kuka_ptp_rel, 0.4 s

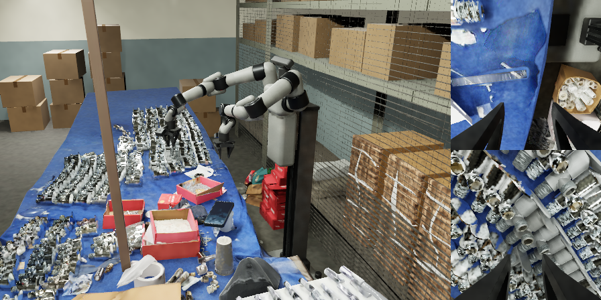R joints -71 22 -63 -62 23 70 -53, 584 -184 115, 1 2 -100, 71 -71 0, 29. L joints -69 18 -83 -112 54 78 -11, 337 -36 69, -1 0 -100, -100 1 1, 44. Torso joints 708. Base. Camera 964 1786 808, -31 -89 -34, -94 33 0

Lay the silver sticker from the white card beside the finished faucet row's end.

R: PTP_REL {A1 1.34, A2 -1.33, A3 0.00, A4 1.24, A5 -0.14, A6 -0.43, A7 0.91}
R: GRIP(28.5)
L: PTP_REL {A1 -2.30, A2 -1.08, A3 -3.66, A4 2.19, A5 -2.08, A6 -5.14, A7 -2.67}
L: GRIP(43.6)
